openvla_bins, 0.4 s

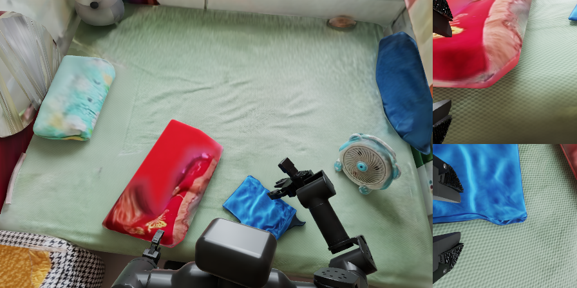R 261 212 1335, -46 25 86, 65 -56 51, 43. L -237 412 1261, 18 -33 93, -20 91 37, 82. Camera 1344, 2 -44 -90

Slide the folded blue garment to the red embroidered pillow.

128 130 131 128 128 128 129 130 125 131 128 128 128 255
